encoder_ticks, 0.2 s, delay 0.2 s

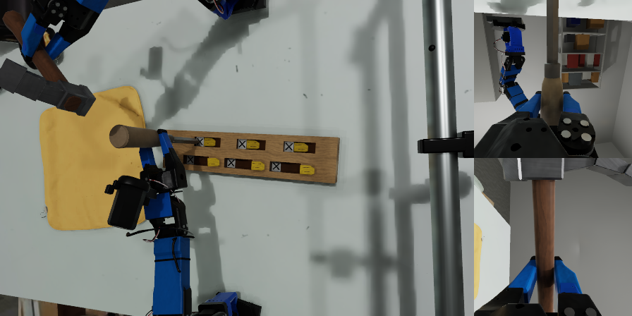R joints 45 -40 -3 43 -6, 152 -143 368, 65 76 0, 12 -10 99, 16. L joints -20 8 10 -16 93, 88 -32 190, 22 -97 -3, 97 22 -1, 29. Camera -273 -21 699, 38 2 -93, -92 -3 -38
2556,1597,2012,2534,1982,16,1817,2143,2163,1860,3105,29

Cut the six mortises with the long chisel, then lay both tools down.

2528,1756,1882,2501,1887,0,1810,2161,2173,1837,3103,0
